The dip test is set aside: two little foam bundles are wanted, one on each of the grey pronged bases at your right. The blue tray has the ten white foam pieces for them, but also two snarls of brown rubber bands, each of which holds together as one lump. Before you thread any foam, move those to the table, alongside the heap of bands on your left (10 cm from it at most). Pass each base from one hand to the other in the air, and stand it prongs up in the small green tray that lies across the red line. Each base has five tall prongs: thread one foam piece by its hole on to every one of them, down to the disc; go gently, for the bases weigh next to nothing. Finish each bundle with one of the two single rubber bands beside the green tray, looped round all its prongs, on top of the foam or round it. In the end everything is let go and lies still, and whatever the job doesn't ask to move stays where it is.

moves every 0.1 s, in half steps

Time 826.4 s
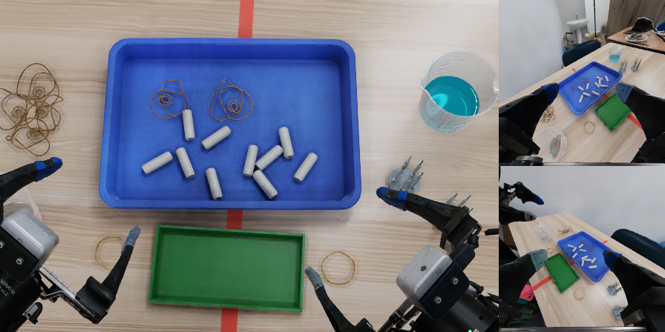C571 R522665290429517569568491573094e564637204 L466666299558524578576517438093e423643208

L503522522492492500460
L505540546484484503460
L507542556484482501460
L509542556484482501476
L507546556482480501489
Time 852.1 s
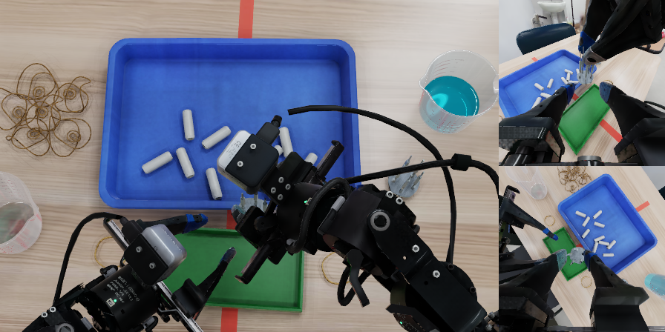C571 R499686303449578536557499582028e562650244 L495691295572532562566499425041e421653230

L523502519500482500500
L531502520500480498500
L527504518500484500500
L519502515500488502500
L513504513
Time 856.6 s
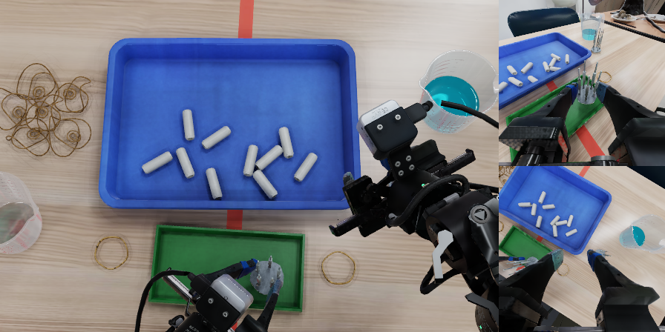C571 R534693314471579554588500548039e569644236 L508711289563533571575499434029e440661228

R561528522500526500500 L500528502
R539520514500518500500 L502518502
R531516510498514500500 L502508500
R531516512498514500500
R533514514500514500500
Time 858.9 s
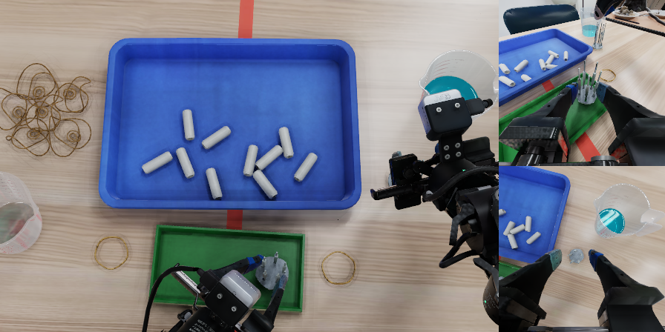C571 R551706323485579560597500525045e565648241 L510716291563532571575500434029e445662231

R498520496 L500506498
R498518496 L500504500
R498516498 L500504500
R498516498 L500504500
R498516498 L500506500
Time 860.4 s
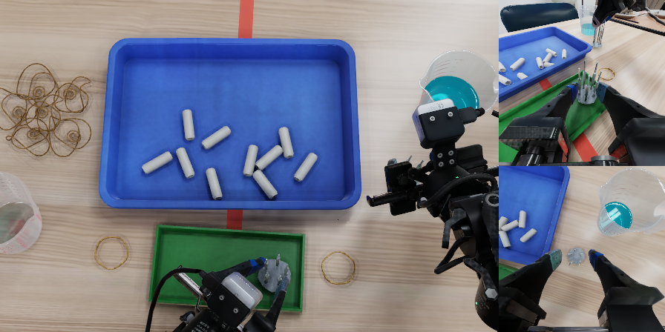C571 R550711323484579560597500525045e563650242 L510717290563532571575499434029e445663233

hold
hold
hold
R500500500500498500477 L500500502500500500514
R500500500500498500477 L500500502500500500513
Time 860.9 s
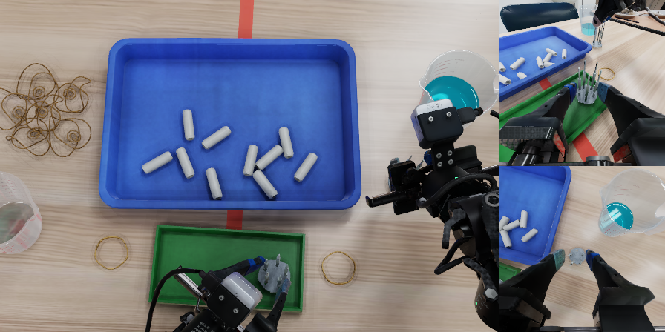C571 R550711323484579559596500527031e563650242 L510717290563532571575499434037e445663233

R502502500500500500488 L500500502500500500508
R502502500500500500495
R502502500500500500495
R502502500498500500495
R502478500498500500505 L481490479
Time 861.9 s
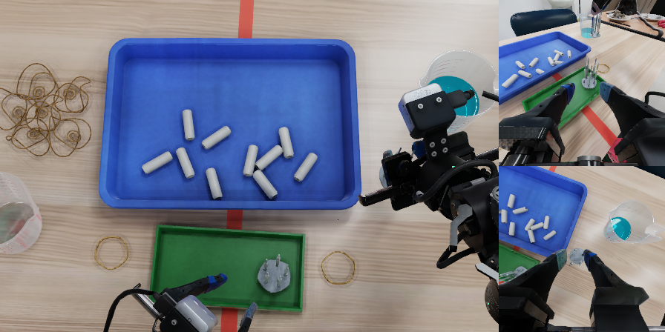C571 R544699321479579557594500535027e567646239 L500710283566532568572499431041e431657226

R429464480502476502500 L465452514502510500500
R430478474498478502500 L471452524502508498500
R457488483498486500500 L483470515
R455488485500486500500 L485472519500506500500
R441486482500482500500 L482466525498508498500
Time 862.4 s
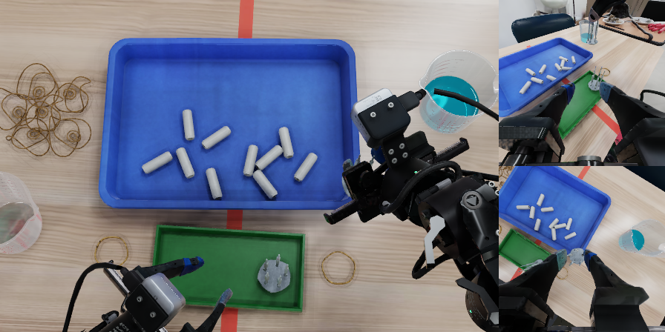C571 R529693316469579552586500552027e568646239 L492701286571532563567498426041e421652228

R422482477500478502500 L472456538504508500500
R451486489502486502500 L483470525504506500500
R453486489502486502500 L487472525502506500500
R441486484502482500500 L484466531500508500500
R421482479502478502500 L478456539502508500500
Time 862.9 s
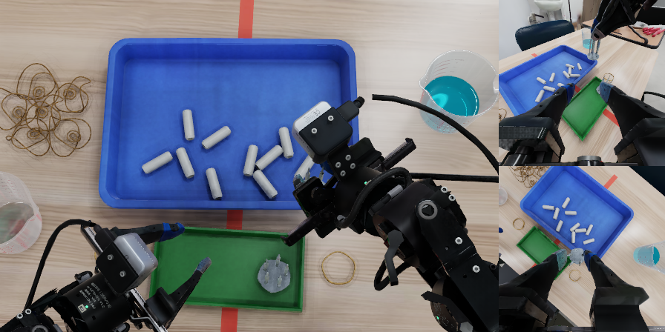C571 R517690312462579548578500563027e565648241 L488694293574532559562498422041e415648232

R451486487500486502500 L486470527
R453488489500486502500 L497488510
R441488484500482500500
R427484480502480502500
R451488487502486502500
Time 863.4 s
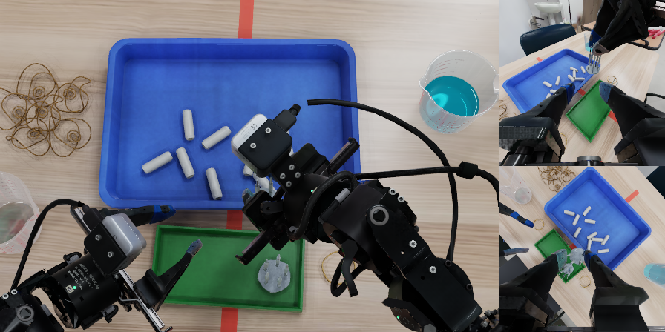C571 R501688307455579541567500574027e560651245 L486690297575532558562499421041e413647234

R461490488500488502500
R463492490500488500500
R461490490502488502500e476514507
R469492492502490502500e480512503
R473494492500494502500
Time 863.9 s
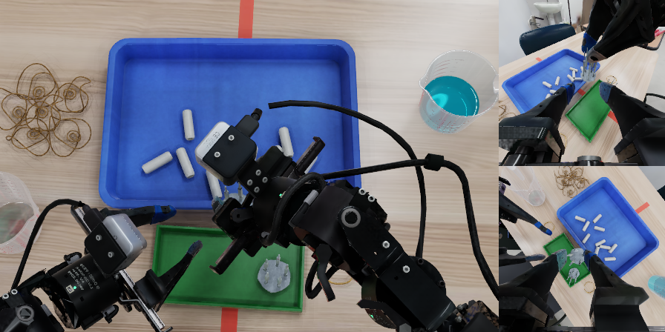C571 R494687305451578538561500579027e557653246 L486690297575532558561499421041e413647234

R482496493500494500500
R482496493
R482494495500494500500
R482494495
R482494497500496502500
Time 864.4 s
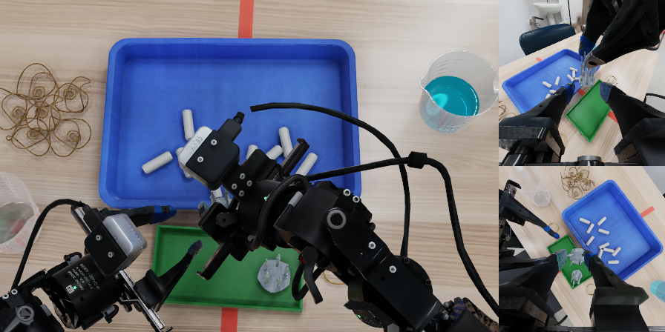C571 R490686303450579536558500582027e555654247 L486690297575532558561499421041e413647234

R488496497
R494496500
hold
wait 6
L512506507
L525508515
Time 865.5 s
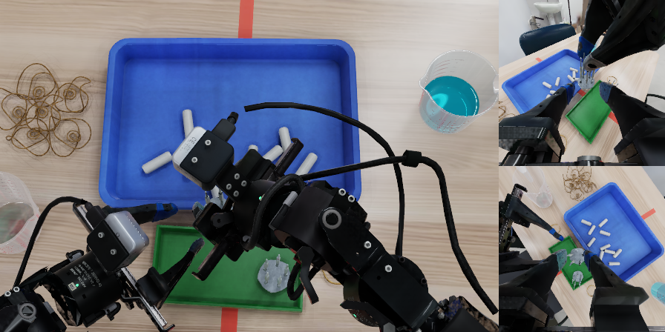C571 R489686303449578535557500582027e554654248 L487690298575532558561499421041e414648234

L527510516
L517510511
L511510509
L510510507
L512508507
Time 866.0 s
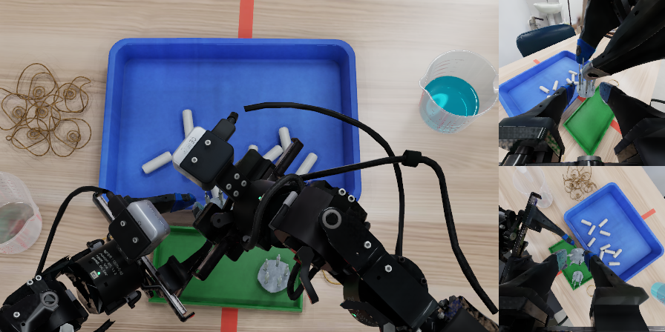C571 R489686303449578535557500582027e554654248 L491691301575531558561499421041e418651236

L512508507
L511508509
L511508509
L508508506
L504506502
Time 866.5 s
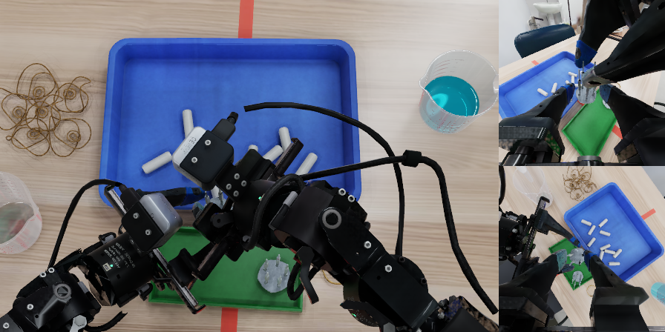C571 R489686303449578535557500582027e554654248 L494692303575531558561499421041e420653238

L500506498
L500504500
hold
hold
L500502498500502500482
L500502500500502500482
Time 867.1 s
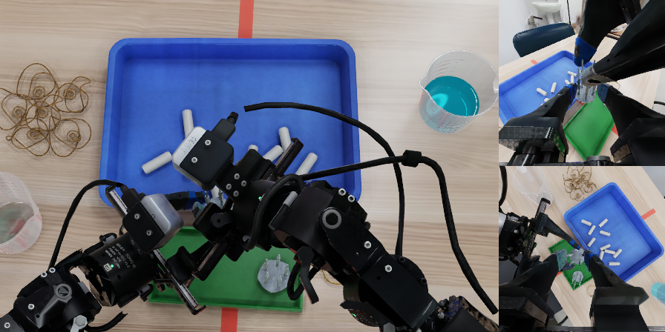C571 R489686303449578535557500582027e554654248 L494693302575532558561499421034e420653238

L500502500500500500491
L500500500500500500495
L500500500500500500495
L500500500500500500495
L500500500500500500505
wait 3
R500500500500500500514
R500500500500500500513
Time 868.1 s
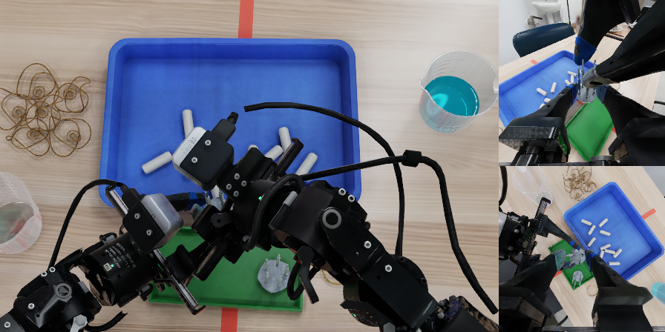C571 R489686303449579535557500582036e554654248 L494693302575532557561499421030e420653238

R500500500500500500507
hold
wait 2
R515476489
R531452478
R531460484
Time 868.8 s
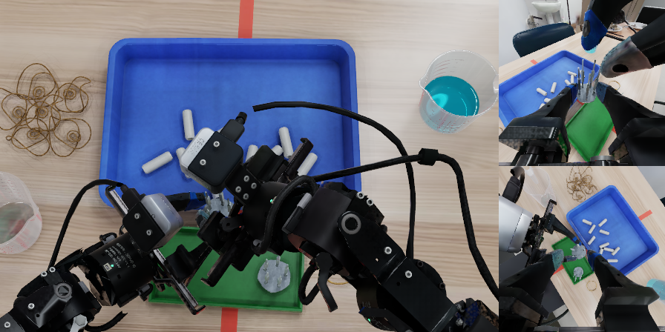C571 R491681301448578535556500583039e557653247 L494693302575532557561499421030e420653238

R521476489 L479512481
R517482487 L460524464
R515486491 L460532464
R512510503494512496500 L460538466
R515532515488522495500 L460540462
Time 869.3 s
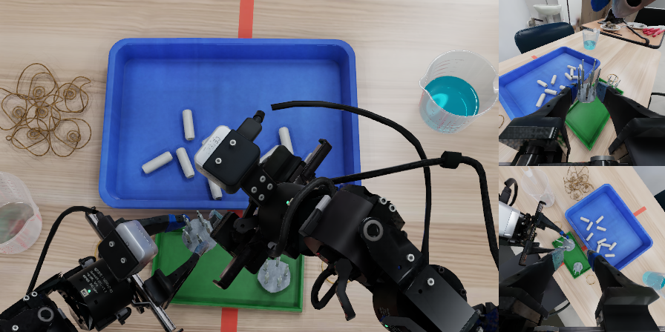C571 R495677300450579536558500581039e559652246 L488696297576529558561499421030e418651235

R511532515490518497500 L464542466
R501544520488520497500 L472548474
R494560526486524497500 L477558479
R491550519488518497500 L483554483
R493548522490520497500 L496540492
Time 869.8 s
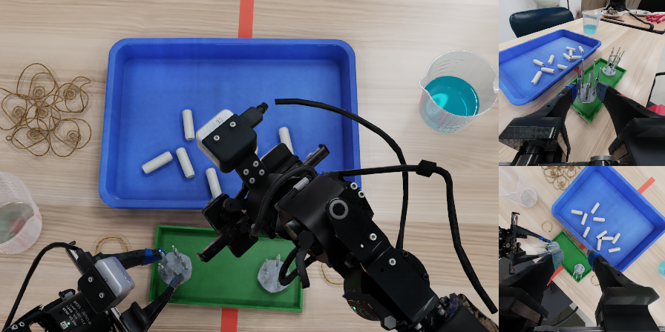C571 R495689306460584536573507568039e552655248 L480710290575532557561499421030e419652234

R490556531488524497500 L500534502
R491548523490518497500 L500530500
R491548525490520497500 L498514500
R490558531488524497500
R491548523490520497500
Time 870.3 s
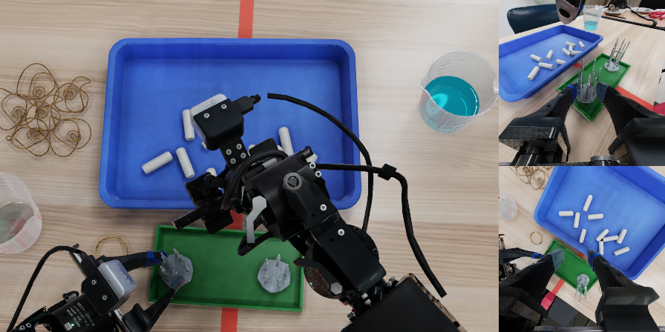C571 R492702312468589534585511552039e542657252 L480714290575532558561499421030e422654235

R493546520492520496500
R491548525492520496500
R493548520490518497500
R499528514494512496500
R499524512494510496500
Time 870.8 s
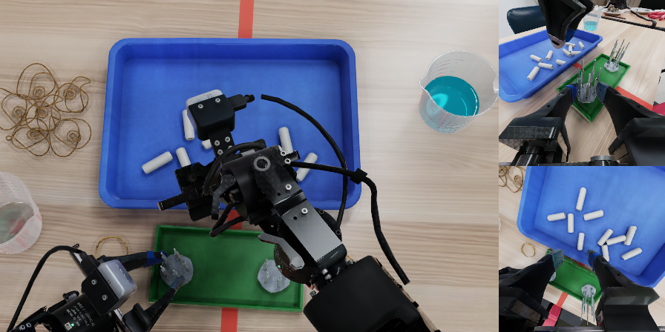C571 R489711316474591531591512540039e534657256 L480714290575532557561499421030e422654235

R499524514496510498500e489490523
R499522512496510498500e491490521
R503520510496508496500
R498518508496508498500
R498514508498508500500
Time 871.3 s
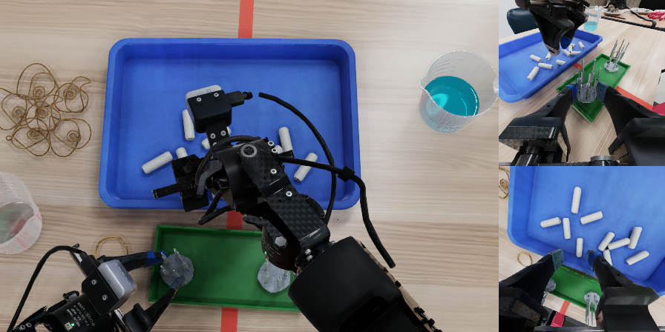C571 R488716319477593530593512534039e531656260 L480714290575532557561499421030e422654235

R500514506498508498500
R500514506496506498500
R498512508498506500500e497490518
R502506506e503492514
R506504502
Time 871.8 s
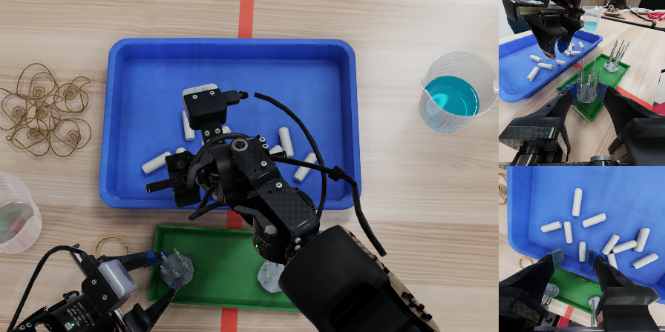C571 R486718320477593529594514530039e529654263 L480714290575532557561499421030e422654235

R512504501
R508502502
R508502502
R508502502
R506502502
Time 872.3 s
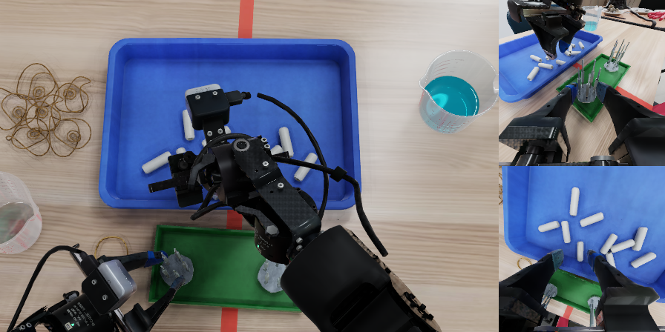C571 R487718320478593529595513530039e529654263 L480714290575532557561499421030e422654235

hold
hold
hold
R504508504500500498480 L508504504
R506514508500502498480 L512508505
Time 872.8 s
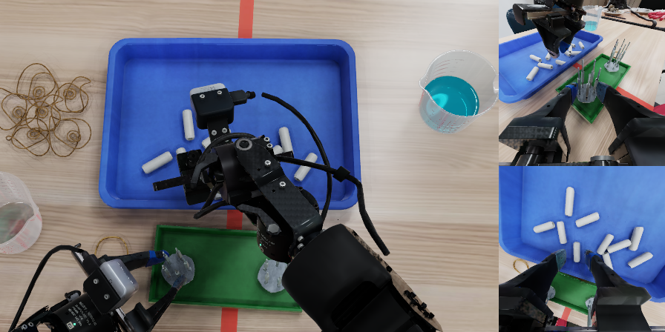C571 R488719321479593530595512529030e529654263 L481715291575532558561499421030e422654235

R502514506498502500489 L512508505
R490512503 L504508502
R490512503 L500506500
R490512501 L500506500
R492512500 L500508500
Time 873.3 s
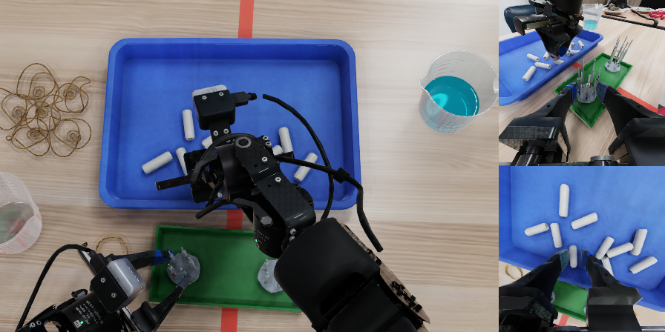C571 R489723322480593530595511528019e526653265 L482716291575532558561499421030e424656236

R494510500e499492510 L500506500
R498506498e504494508
hold
hold
hold
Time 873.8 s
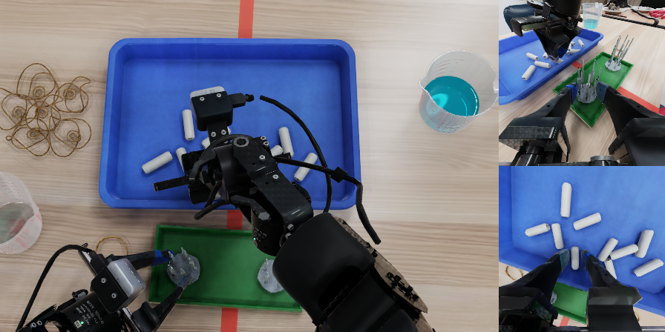C571 R488724322479593529595512528019e526652266 L482717291575532558561499421030e425656236

hold
R498498500500500502489 L500500500502500498514
R498500500500500502489 L500500500502500498513
R498500500500500500495 L500502500500500500507
hold
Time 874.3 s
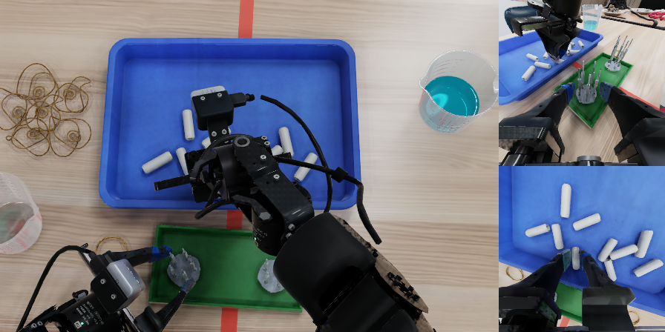C571 R488724322479593529595513528012e527652266 L482717291576531558561499421042e425656236

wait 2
R502486498500498500506 L477490483
R504470494 L456482465
R504468496 L450484461
R501472490495510512500 L472466474509496509500
R502470492489518525500 L493442486521492517500
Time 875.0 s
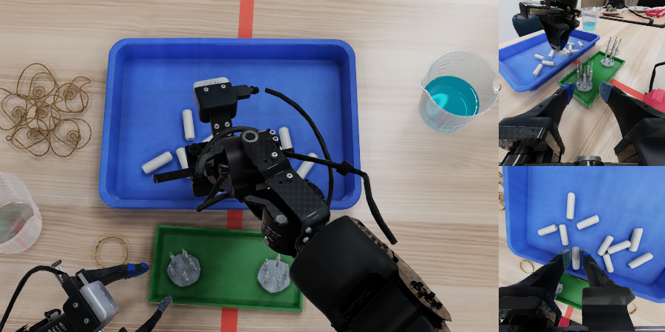C571 R488717322474592528595519524012e531653265 L476711285574532560561506421042e418651232

R508468496488522527500 L520432495525492517500
R508468500488524527500 L537436508523492517500
R502480498493514518500 L529456510515494509500
R508482498493514516500e524498497 L529458512517494509500
R508476496487518523500e528498494 L537458518519492517500
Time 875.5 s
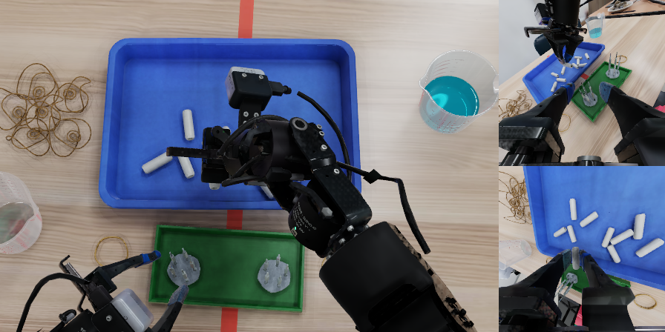C571 R489710321461588525592538507012e537654262 L481701287566531569563527427042e415647227

R512484501493512514500 L533462514515496509500
R508478504495514518500 L537464516514496507500
R510474499489518525500 L540462526521492517500
R514484499491514515500 L535462520516494507500
R514484497491514517500 L536466524514494507500
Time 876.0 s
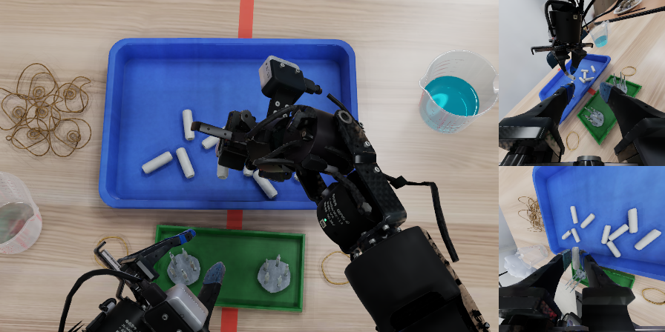C571 R492704323450583526584554491012e541654260 L491692292558528576561546436042e421652227

R512476493489518525500 L542468533519492515500
R516486495493514516500 L538468526516494505500
R513486491491514517500 L532482532516494507500e542524503
R511482487489518523500 L531496544517494517500e551528509
R515488491493514516500 L526496538513494509500
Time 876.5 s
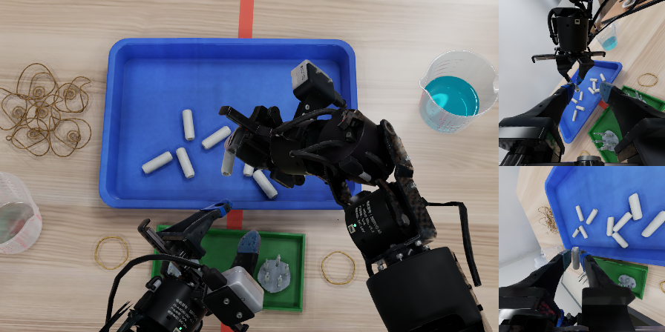C571 R495699322439574528570567476012e543656255 L501687300553521582558562447042e430658230

R515488485491514519500e490516469 L508504528506496504500
R517480481487520525500e485520459 L501512522
R515482477488522527500 L501506516
R509486477489518525500 L498502506
R509490479491514519500
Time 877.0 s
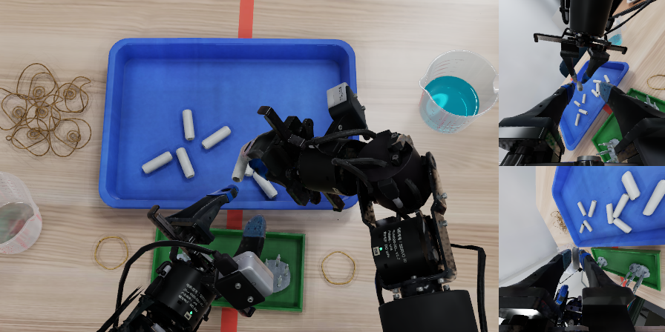C571 R499695318430564532551576460012e542659247 L502688304551521583557564449042e433659232

R505496488495508510500e477510479
R505498488496506508500e473510482
R499494488497508514500
R503496484495508512500
R503494484495510512500
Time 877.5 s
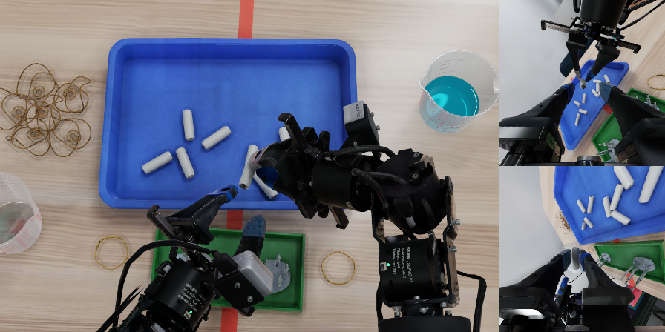C571 R501694315427559535541578453012e539661243 L502688304551521583557564449042e433659232

R503494486495508512500
R501498490496504508500e483504489
R498498494e484504495
R496498496
hold
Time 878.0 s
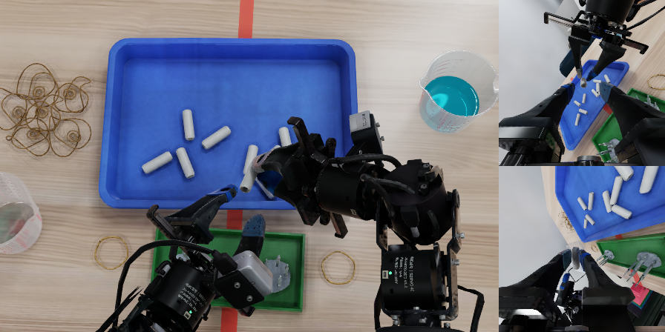C571 R501694314426557536536579450012e537661241 L502688304551521583557564449042e433659232

hold
hold
hold
hold
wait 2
L498502508500500500479
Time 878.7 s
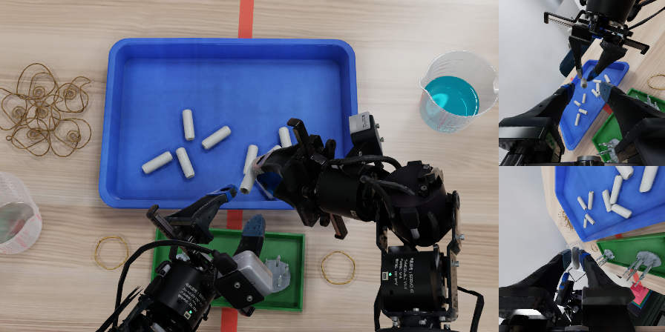C571 R501694313426556536536579450012e537661241 L501688304551521583558564449037e433659232

L495502514502500500479
L495500514502500500489
L499502512
L503504512
L505506514
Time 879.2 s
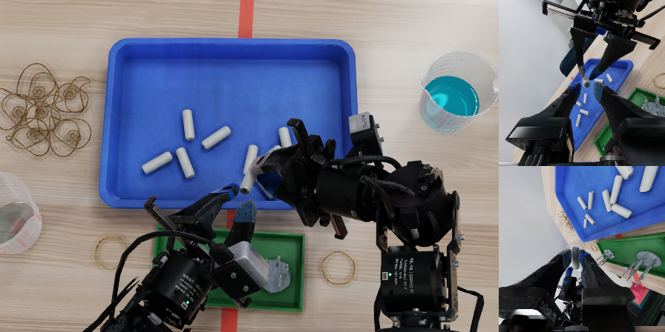C571 R501694313426556536536579450012e537661241 L501689307551521584558564449021e433660233

L507504514
L504502508
L502498504
L502498502
L502498502
L502498502
L502498502
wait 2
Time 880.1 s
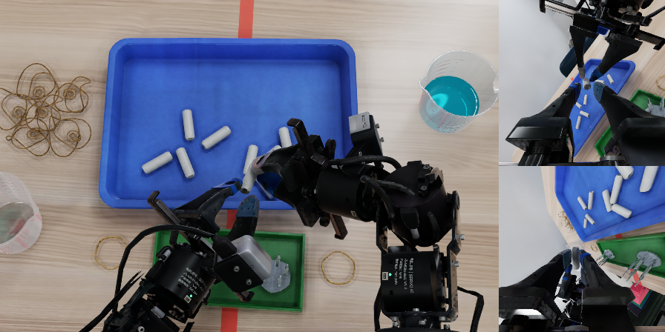C571 R501694313426556536536579450012e537661241 L501690308551520584558564449021e434660234

L502498500500500500487
L502500500500500500487
L500498500500500500494
hold
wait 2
L500500500500500500506
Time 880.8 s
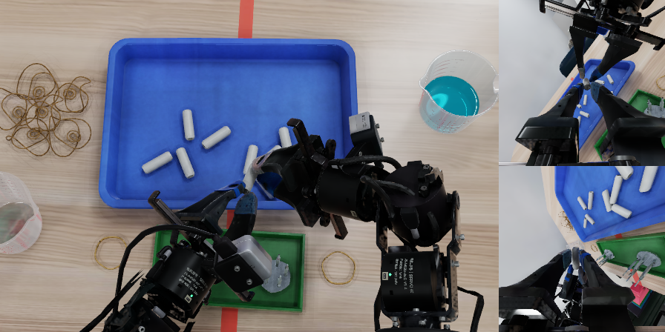C571 R501694313426556536536579450012e537661241 L502690308551520584558564449012e434660234

hold
hold
hold
R500500500500500500514
R500500500500500500508
hold
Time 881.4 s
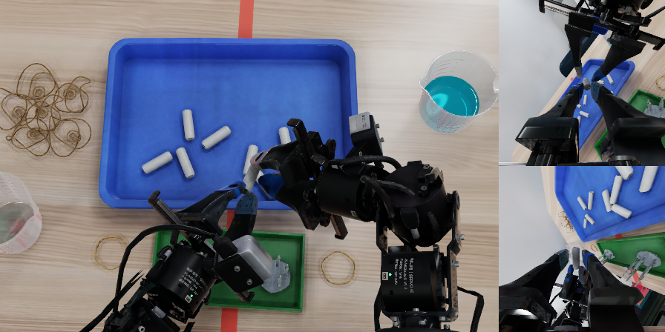C571 R501694313426556536536579450022e537661241 L502690308551521583558564449012e434660234

hold
hold
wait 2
R510492495 L497494490
R519484491 L495490478
R524488493507492488500 L488490467484502505500
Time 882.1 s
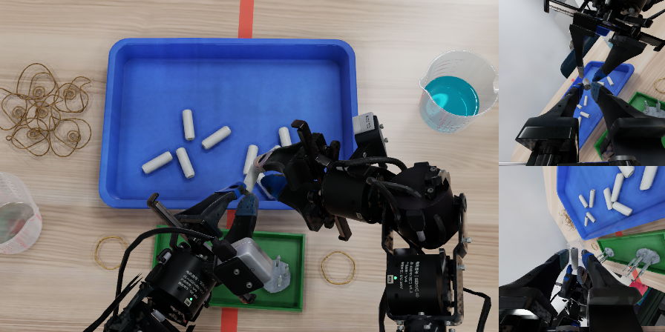C571 R503692312425557535537579452020e538661240 L501688306551522583558563448012e433659233

R520496495515484477500 L482494463469502512500
R500506502518478475500 L482484465467504512500
R487514509518476475500 L478482467465504512500
R481516513518476475500 L472486472465504512500
R485518515518478473500 L472484474467504512500
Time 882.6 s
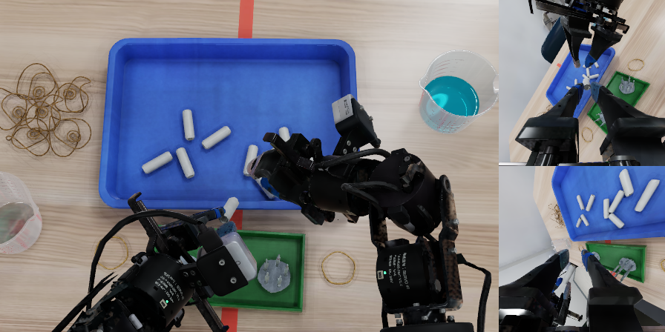C571 R501695312432567531561574473020e541660242 L495686298548553569549549428012e425656232

R485518515518480473500 L468488474467502514500
R483518517518478475500 L466488476467502514500
R483518517517478475500 L465492480467504514500
R481518517518478475500 L465492486467504514500
R479516515518478475500 L463498486467502514500e503504518
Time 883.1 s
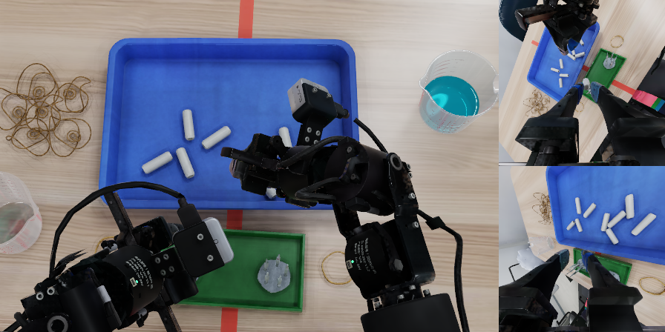C571 R497700315443577529580560498020e540659248 L486686291541579545542527413012e423654235

R479516513518478475500 L461502488469502514500e503504522
R479516515518478475500 L463512490469502514500
R479516515518478475500 L467516492469502514500
R487508511511486485500 L478514497481500509500
R491506511509488487500 L488518503483500509500e492492537
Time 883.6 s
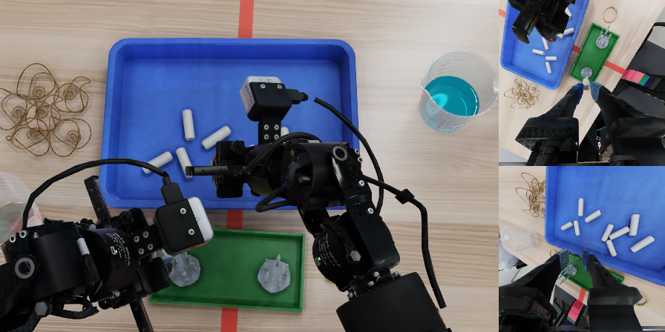C571 R492704317453583531588543519020e538659252 L480688288534591522538509408012e423655241

R493510514511486485500e505492522 L492526496477500509500e491490547
R487508513511486487500e503492522 L486528499479500513500
R494506508507492490500 L490520499487500509500
R500506508507494490500 L496516500
R499504510507494490500 L500516498e481482517
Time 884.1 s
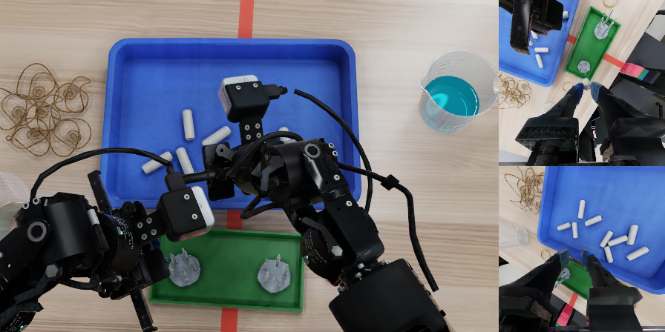C571 R490706319458585532590533530020e538657255 L478692288529595512538500407012e422654248

R495504510509492491500 L500518496e477480519
R493504510509492491500 L492520500
R494506508507492490500 L496520498
R494502508506494494500 L496514500
R498498508e507494512 L498510498e491490509
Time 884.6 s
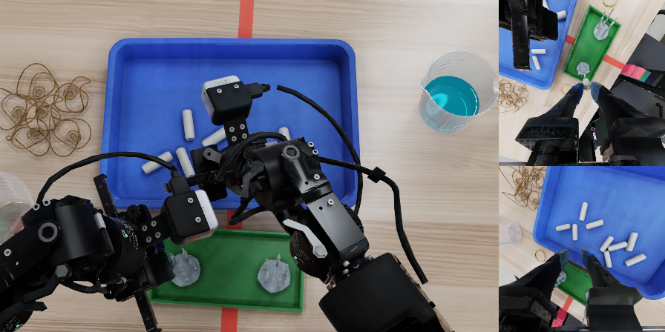C571 R488707319461586534589526538020e537657256 L478695288529595511538500407012e420652250

R502498508e509494509 L498506498e491490509
R508500507 L494504500
R508500507 L496504498
R508500506 L496504498
R506500506 L496504498
